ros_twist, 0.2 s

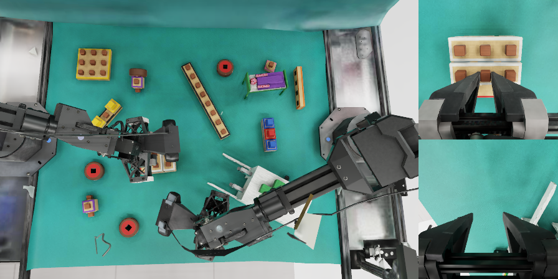R -217 -57 74, 2 -5 -100, 96 -26 3, 39. L -46 99 84, 3 -27 -96, -99 -11 1, 13. Camera -145 -12 826, 18 -5 -98, 0 -100 5

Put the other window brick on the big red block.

right_twist: {linear: {x: 0.000, y: 0.000, z: 0.000}, angular: {x: 0.00, y: 0.00, z: 0.00}}
right_gripper: {position: 0.039}
left_twist: {linear: {x: 0.001, y: -0.006, z: -0.006}, angular: {x: -0.02, y: 0.00, z: 0.00}}
left_gripper: {position: 0.000}
